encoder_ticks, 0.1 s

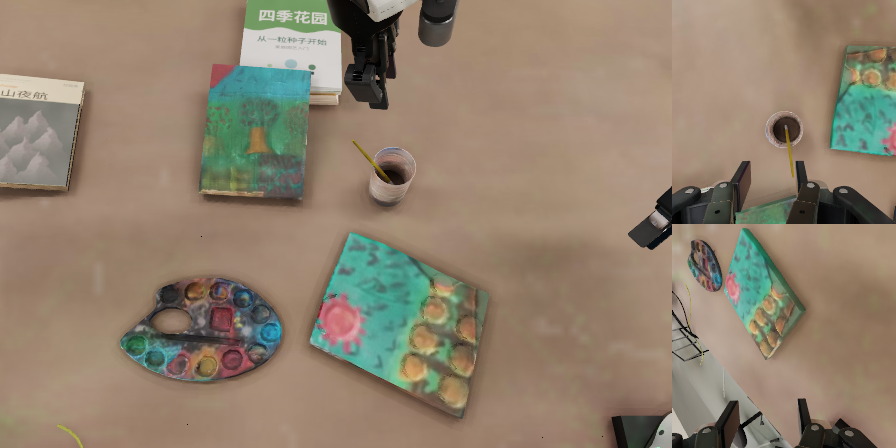R joints 5 -18 -7 -157 32 103 -42, 238 -391 208, -46 54 -70, 25 -68 -69, 53. L joints -49 26 -7 -93 -8 131 56, 406 -85 253, 0 -26 -96, -97 24 -7, 42. Camera 0 -3 721, 43 -5 -90, 0 -100 6
2107,1844,1973,266,2413,3224,1566,53,1490,2349,1970,986,1955,3544,2680,42

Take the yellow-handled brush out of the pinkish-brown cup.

2107,1841,1974,265,2413,3223,1568,52,1490,2337,1972,973,1958,3535,2673,42
